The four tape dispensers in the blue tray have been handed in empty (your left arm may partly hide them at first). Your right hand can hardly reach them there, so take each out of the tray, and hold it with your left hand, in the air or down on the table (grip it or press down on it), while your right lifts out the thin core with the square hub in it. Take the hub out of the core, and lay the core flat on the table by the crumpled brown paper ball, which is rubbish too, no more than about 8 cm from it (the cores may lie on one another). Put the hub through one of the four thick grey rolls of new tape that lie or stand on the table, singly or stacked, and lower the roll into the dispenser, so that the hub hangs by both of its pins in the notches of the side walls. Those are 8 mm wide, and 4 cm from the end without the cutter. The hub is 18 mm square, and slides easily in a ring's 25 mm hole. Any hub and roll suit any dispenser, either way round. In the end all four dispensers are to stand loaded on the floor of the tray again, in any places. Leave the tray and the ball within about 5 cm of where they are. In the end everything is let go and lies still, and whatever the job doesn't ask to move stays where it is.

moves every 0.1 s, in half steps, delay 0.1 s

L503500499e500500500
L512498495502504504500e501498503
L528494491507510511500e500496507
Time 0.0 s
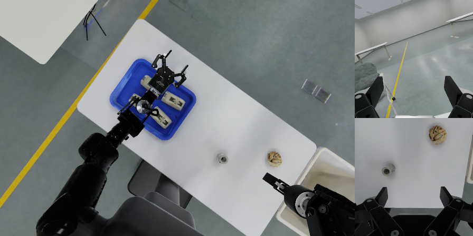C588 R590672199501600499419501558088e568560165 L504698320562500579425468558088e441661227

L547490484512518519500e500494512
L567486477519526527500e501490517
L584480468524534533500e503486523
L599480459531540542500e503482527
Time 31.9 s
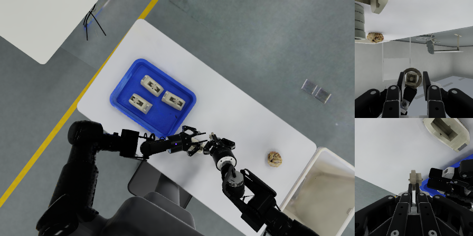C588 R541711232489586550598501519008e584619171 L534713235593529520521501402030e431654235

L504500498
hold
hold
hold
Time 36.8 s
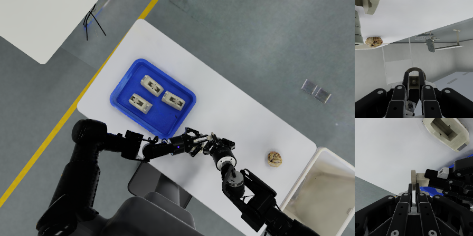C588 R541711232489586550598501520008e584618171 L535713233592531523520512403017e433653237

L473500498485496526500
L474500496481498528500
L473500498479498532500
L476498497478498533500
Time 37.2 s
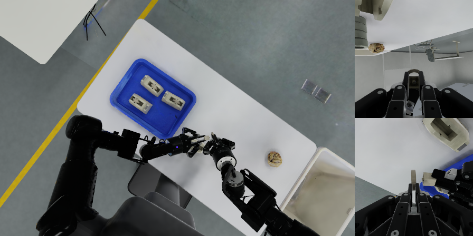C588 R541711232489586550598501520008e584618171 L532714233588542521520507402017e430650239

L476498497478496533500
L479498497481498528500
L485498498486498520500
L489498498492498514500
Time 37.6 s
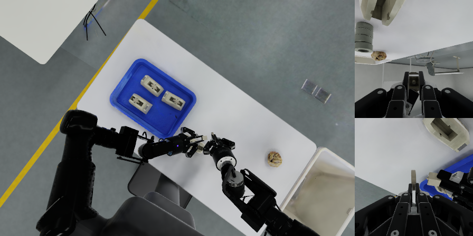C588 R541711232489586550598501520008e584618171 L530714233583553518520502402017e429647242

L493498500495500509500
L496500502497500505500
L498500503
hold
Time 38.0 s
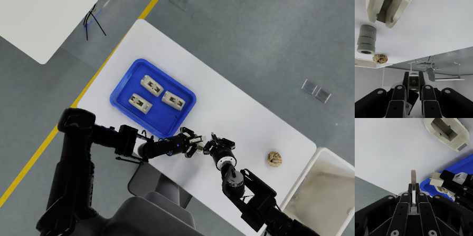C588 R541711232489586550598501519008e584618171 L529713233581556517520500402017e429645243

hold
hold
hold
hold
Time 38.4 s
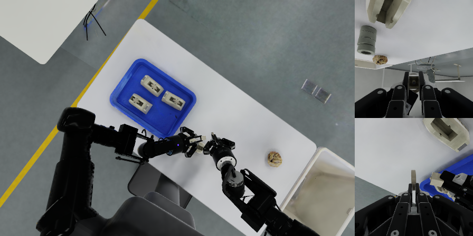C588 R541711232489586550598501519008e584619171 L529713233581557517520500402017e429645244

hold
R512508500499500497494e501502498
R542530499500500488494e499510497
R591564496502500473494e497522493
R646600485500496456494e495534492
R697628470501490440494e491548488
R736642454498480425494e489558484
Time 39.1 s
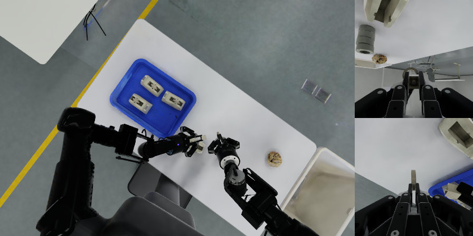C588 R550717232497586551598492519008e584620171 L529713233581556517520501402017e429645244

R695614458498482436494e489548487
R709610445496470428494e487554483
R714602437492460423494e485558482
R724596428487446416494e483564478
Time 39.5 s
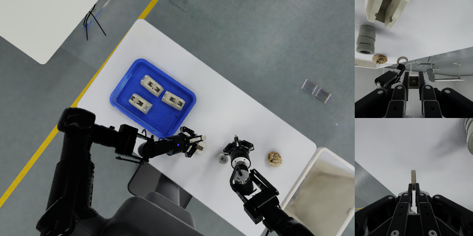C588 R575731228517584552591466525008e583626169 L529713233581556517520500402017e429645244

R713582427484438414494e481564477
R687566432481434419494e480560474
R651548441481438430494e483554478
R610534456482448448494e485542482
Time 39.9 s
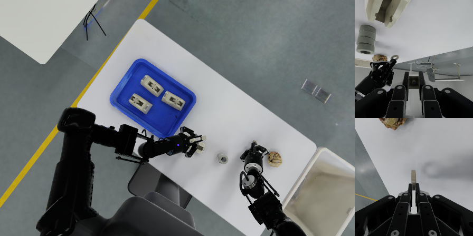C588 R601740221533578553568442544008e581632167 L529713233581556517520500402017e429645244

R572522468486462464494e489528487
R543516479490474478494
R524512487492484486494
R512508491495490492494
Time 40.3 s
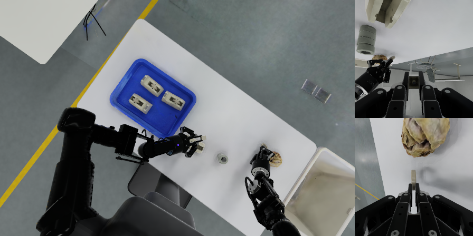C588 R611742218537575554550434557008e580636165 L529714233581557517520500402017e429645244

R506506494496494495494
R501506494498496496494
R500504496
R498504496
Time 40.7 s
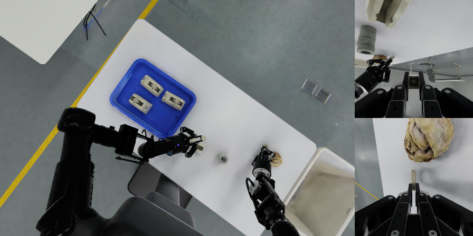C588 R613742217537575554546434560008e580637165 L529714233581557517520500402017e429645244

hold
hold
hold
hold
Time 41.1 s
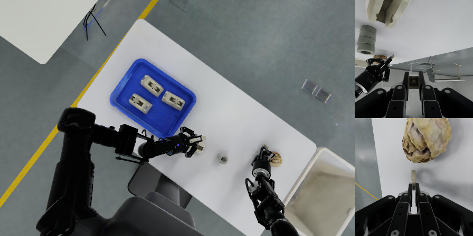C588 R613743217538575554545434560008e579637165 L529714233581557517520500402017e429645244

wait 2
R499502502
R499506502
R502506501500500500516
R502506501500500500516
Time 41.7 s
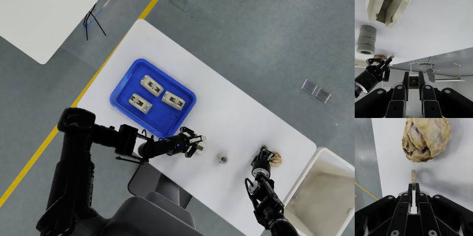C588 R612743217538575554546434559010e579638165 L529714233581557517520500402017e429645244

R500506500499500502512
R500504500
hold
hold
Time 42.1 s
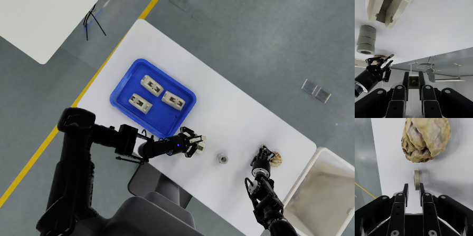C588 R613743217538575554546434559022e579638165 L529713233581557517520500402017e429645244

hold
hold
hold
R496492495
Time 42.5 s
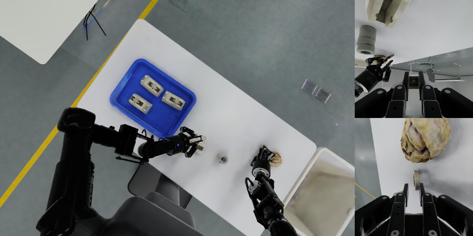C588 R613744217537575554546434560022e579638165 L529713233581557517520500402017e429645244

R493482489
R490472485
R495460485
R495456488502500497518
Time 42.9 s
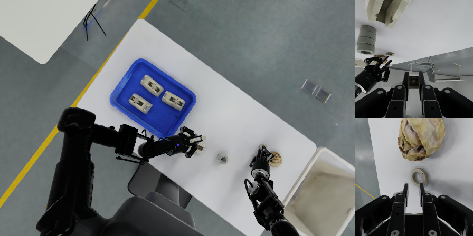C588 R611743215536576554547435560022e580636165 L529713233581557517520500402017e429645244

R496452491502500497518
R498450492502500497511
R500446496e535452488
R502446497e534452485
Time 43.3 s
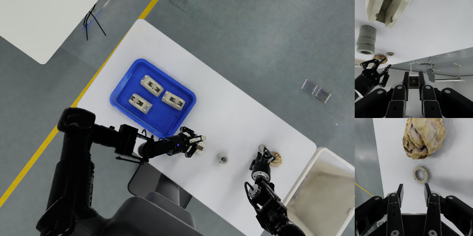C588 R610739214537576554547435560039e583632165 L529713233581557517520500402017e429645244

R503444499
R501442503
R502442504
R502452504
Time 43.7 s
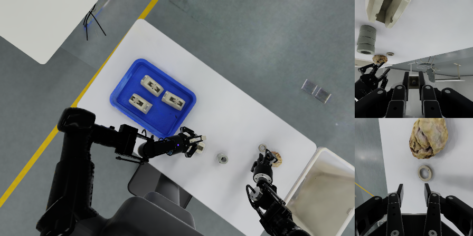C588 R610733213537576554546435560039e587626164 L529713233581557517520500402017e429645244

R502464504
R502474504
R504482505
R504486505
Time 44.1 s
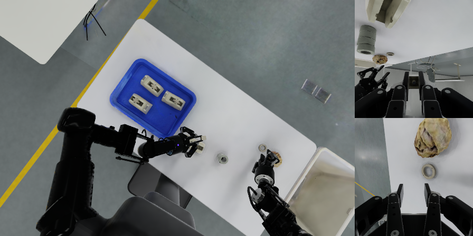C588 R610730213537576554546435560039e588624164 L529713233581557517520500402017e429645244

R504488505
R504490505
R503494502
R503498502
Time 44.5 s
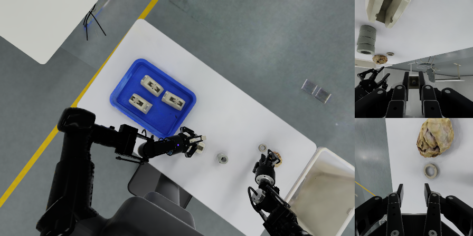C588 R610728213537575554546434560039e589623164 L529713233581557517520500402017e429645244

hold
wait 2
R484512488499502509500e504502493
R438532459498512534500e513508470
R373548427501524568500e526514441
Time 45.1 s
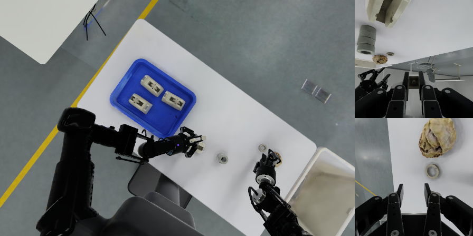C588 R610728214537575555546434559039e589622163 L529713233581557517520500402017e429645244

R303548404506536604500e537518406
R255516408517546629500e543518377
R294500431516538607500e535514395
R288452458524540612500e533508382
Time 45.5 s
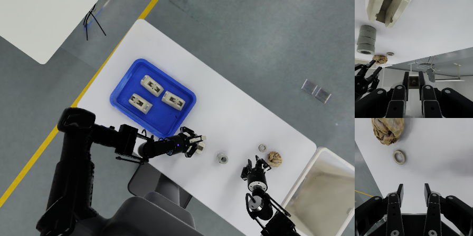C588 R592734204517583553572453551039e592624155 L529713233581557517520500402017e429645244

R302408485532540610500e528502379
R320380502537538606500e523496379
R358380511535532586500e516494398
R404402513527524560500e510494424
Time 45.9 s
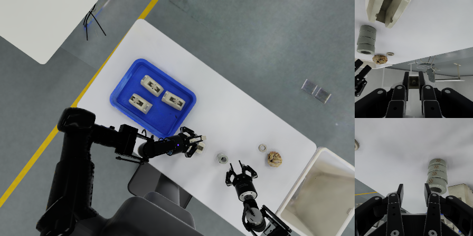C588 R569728201491579561593484534039e596625142 L529713233581557517520500402017e429645244

R438430510519516539500
R462456505511510525500
R474472501507506516500
R482484499503502511500
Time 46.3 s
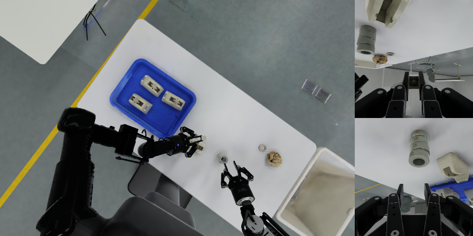C588 R560720203483571569596498526039e597624135 L529713233581557517520500402017e429645244

R488490497502502508500
R490496497
R495500497
R497502498
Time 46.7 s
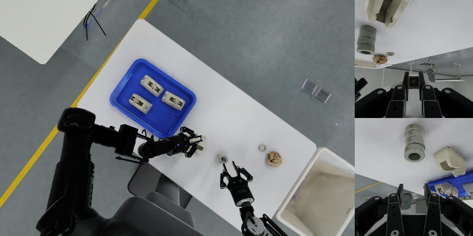C588 R558718203481569570597501525039e597624134 L529713233581557517520500402017e429645244

R501504498
R503504499
R503504499
R503504499
R503504499
R503504499
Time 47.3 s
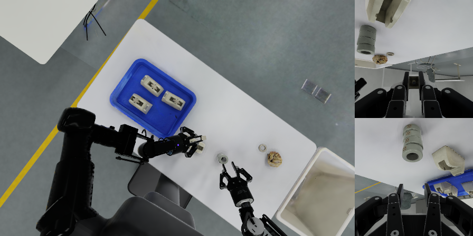C588 R558718202480569570597502525039e597624133 L529713233581557517520500402017e429645244

hold
hold
hold
hold
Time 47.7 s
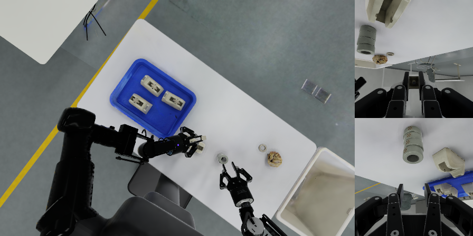C588 R558719202481569570597501525039e597624134 L529713233581557517520500402017e429645244

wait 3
R499498502500500500523
R499498502500500500523
R500498500500500500514
hold
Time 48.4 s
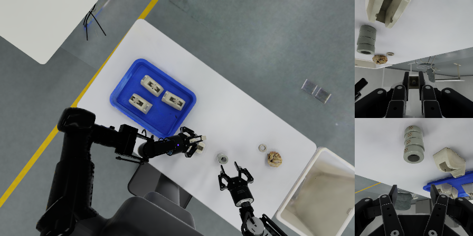C588 R558719202481569570597501525061e597624134 L529713233581557517520500402017e429645244

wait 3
R502506501
R502510501
R501522503
R500534504
R498542503
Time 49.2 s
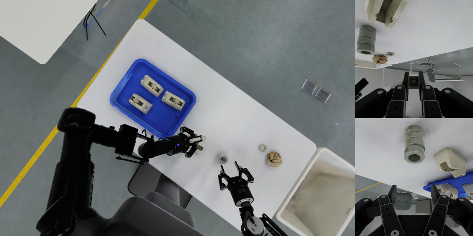C588 R558719203481569570597501525062e597625134 L529713233581557517520500402017e429645244

R496542502
R495546504
R495548504
R495552504
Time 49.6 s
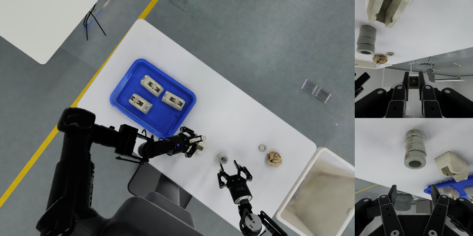C588 R559723203481569570597501525062e596628136 L529713233581557517520500402017e429645244

R493548503
R493548503
R493548503
R493548503
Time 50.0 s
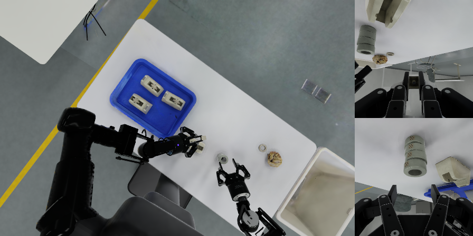C588 R558729204481569570597501525062e593632137 L529713233581557517520500402017e429645244

R495548504
R495542504
R495538504
R493532503
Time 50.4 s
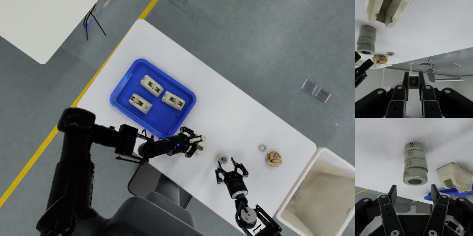C588 R558733205481569570597501525062e592635139 L529713233581557517520500402017e429645244

R493528503
R495522501
R495516501
R496512500499500502460
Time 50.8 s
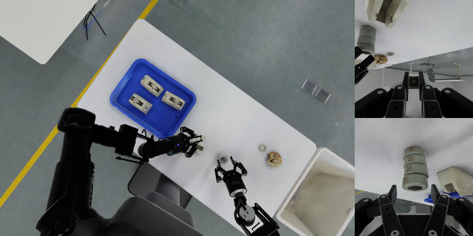C588 R558736205481569570597501525062e590637139 L529713233581557517520500402017e429645244

R496508500499500502460
R497506498499500502460
R495506497499500502460
R496506495499500502460
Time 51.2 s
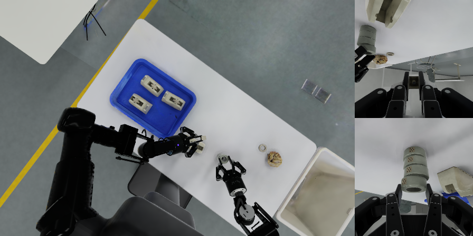C588 R558737206481569570597501525044e590638140 L529713233581557517520500402017e429645244

R496506495499500502460
R497492493
R497480493
R497472493
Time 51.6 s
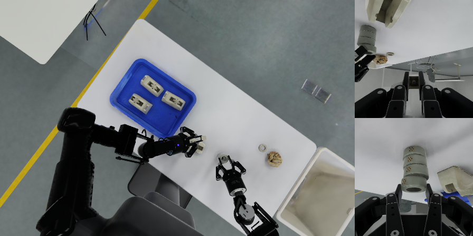C588 R558737206481569570597502525044e590638140 L529713233581557517520500402017e429645244

R500464496
R505458503
R505466503509466466490
R505474503517434436490
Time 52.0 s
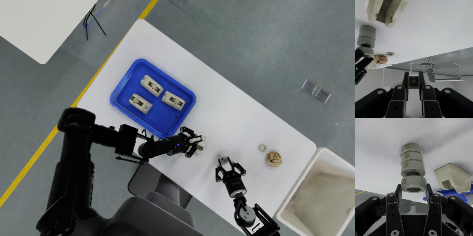C588 R557733205480569569597502526044e591635140 L529713233581557517520500402017e429645244

R505482503526404406490
R505486503532384387490
R503488507536372377490
R500486507540364370490
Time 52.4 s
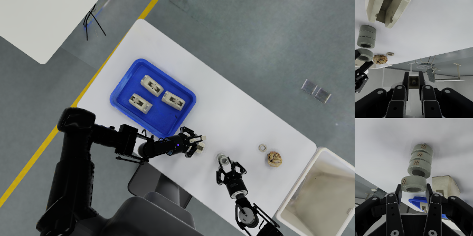C588 R559733204480571567579472554044e592632143 L529713233581557517520500402017e429645244

R501486510540358366490e498472555
R503484511543356365490e494472557
R502484513543354365490
R501482514544352363490
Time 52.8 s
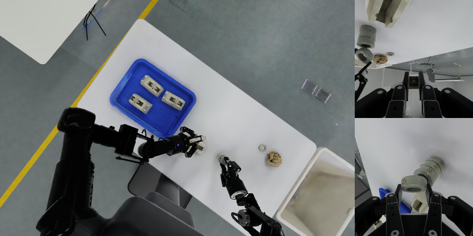C588 R560732205480574565509435576044e591629152 L529713233581557517520500402017e429645244

R501482514544352363490
R501482514544352363490e460468602
R498480515544352363490e479476559
R500478516543350365490
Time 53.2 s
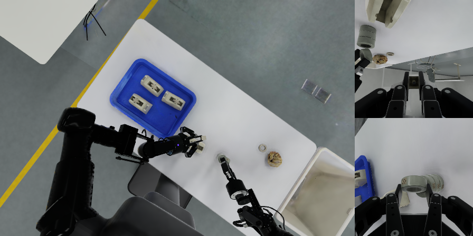C588 R560731207482575564435442550044e589627160 L529713233581557517520500402017e429645244

R505480508537382391490
R511484497532408412490
R518486490528430426490e518502466
R521488484523448442490e520506458
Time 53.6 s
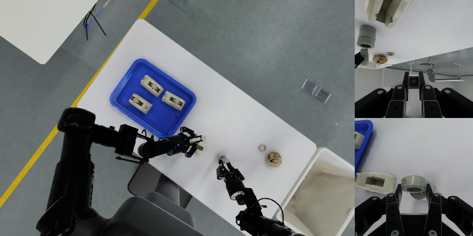C588 R558730207482576563409463518044e588626163 L529713233581557517520500402017e429645244

R524490479520464454490
R523492474516476465490
R523496469512484472490
R523498465510488476490e516512454
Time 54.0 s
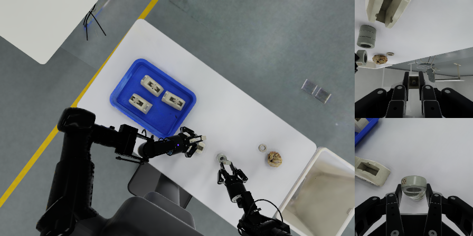C588 R560729204487574566402482501044e590626159 L529713233581557517520500402017e429645244

R523502460508492479490e516514449
R520502463507494481490
R519504460504494481490
R519504460504494481490e514512450
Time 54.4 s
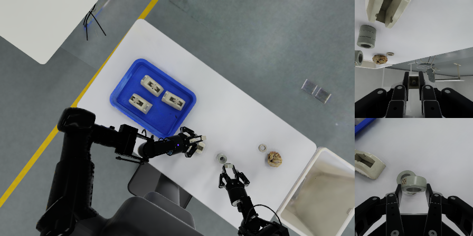C588 R562730200491573568400491496044e591628154 L529713233581557517520500402017e429645244

R517508464503494483490e511514446
R516512465504496486490
R513520475502496489490
R511526481502498492490
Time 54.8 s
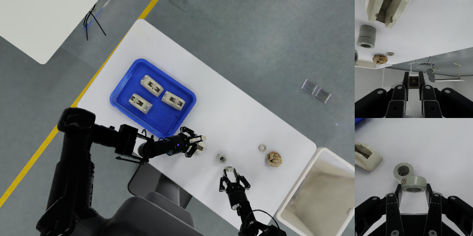C588 R564731196494573568400498494044e592631149 L529713233581557517520500402017e429645244

R509534489e495532453
R505540491e491538453
R502544497
R503542495
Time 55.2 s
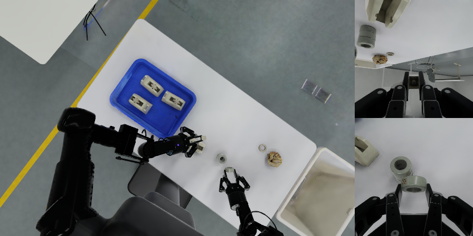C588 R565735195496572569400500494044e591634145 L529713233581557517520500402017e429645244

R502544497
R497544498e481540461
R497546498e478542459
R497538498
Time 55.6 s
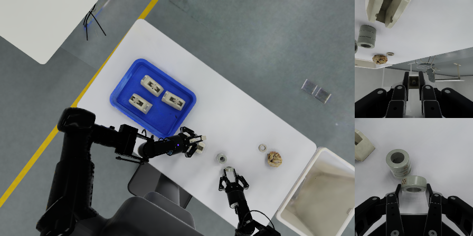C588 R565740195496572569400500494044e589638142 L529713233581557517520500402017e429645244

R497532498
R497528498
R497520498e488520474
R497514498e493514477
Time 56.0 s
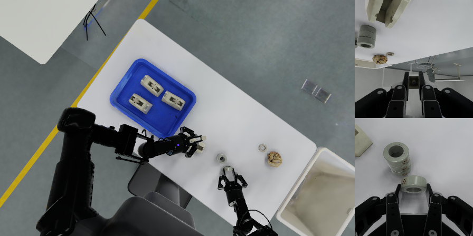C588 R565744194496572569400500494044e587642139 L529713233581557517520500402017e429645244

R496508500
R498504499
R499502497499498502520
R499502497499498502520
